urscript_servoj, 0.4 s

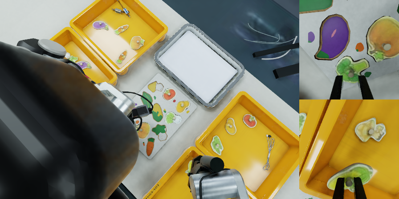R joints -22 -66 30 -124 -49 78 21, 217 -281 76, -1 0 -100, -88 -48 1, 10. L joints -49 30 -66 -113 31 94 30, 168 44 35, -1 0 -100, -41 -91 0, 21. Camera 175 -91 855, 16 15 -98, 69 -72 0
servoj([-0.3900, -1.1524, 0.5274, -2.1569, -0.8551, 1.3694, 0.3752]) # right
rq_move(215) # right
servoj([-0.8520, 0.5320, -1.1599, -1.9743, 0.5427, 1.6473, 0.5300]) # left
rq_move(172) # left

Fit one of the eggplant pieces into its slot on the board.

servoj([-0.6037, -0.9361, 0.6146, -2.1885, -0.7689, 1.5942, 0.5354]) # right
rq_move(255) # right
servoj([-0.7383, 0.7949, -0.9416, -2.2740, 0.6542, 1.7337, 0.1252]) # left
rq_move(164) # left
